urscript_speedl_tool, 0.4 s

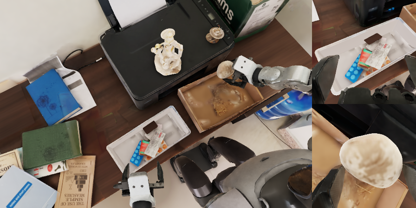R 265 636 317, -49 72 49, 44 -28 85, 68. L -46 582 -18, -3 57 82, 100 -3 5, 81. Camera 763, -1 96 28, 100 1 0

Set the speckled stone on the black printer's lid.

speedl(in_tool([0.039, 0.014, -0.033, 0.03, 0.02, -0.01]), a=5) # right
rq_move(171) # right
speedl(in_tool([-0.001, 0.001, 0.000, 0.00, -0.01, 0.00]), a=5) # left
rq_move(0) # left
